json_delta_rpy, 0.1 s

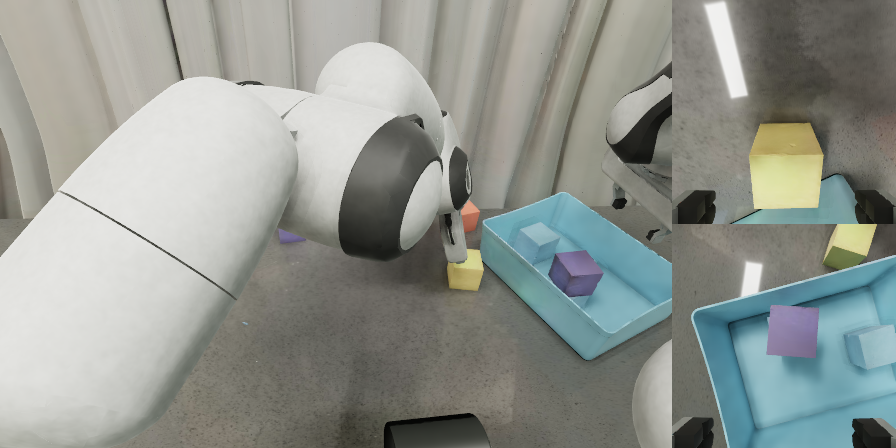R 483 -503 233, 0 -1 -100, 99 10 0, 76. L 581 -244 110, -7 -34 -94, 98 -20 0, 78. Camera -47 54 717, 75 -6 -65, -9 -100 0

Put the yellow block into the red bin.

{"right": {"grip": 1.00}, "left": {"position": {"x": 0.2, "y": -0.7, "z": -2.8}, "grip": 1.00}}
